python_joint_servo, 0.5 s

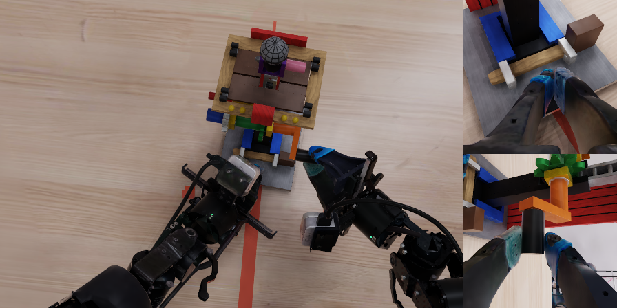R joints 9 30 -37 61 -46 -15 29, 329 -78 110, 69 67 -26, 38 -4 92, 17. L joints -17 -6 50 38 -22 1 -19, 333 -5 19, 77 -48 -43, -53 -85 0, 0. Camera 45 9 909, 33 3 -94, 9 -100 0
right.servo_j([0.161, 0.528, -0.643, 1.066, -0.799, -0.262, 0.506])
right.gripper.move(0.017)
left.servo_j([-0.289, -0.099, 0.868, 0.659, -0.378, 0.023, -0.337])
left.gripper.move(0.000)

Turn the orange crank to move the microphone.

right.servo_j([0.244, 0.456, -0.657, 0.877, -0.807, -0.320, 0.576])
right.gripper.move(0.000)
left.servo_j([-0.284, -0.108, 0.869, 0.683, -0.381, 0.025, -0.295])
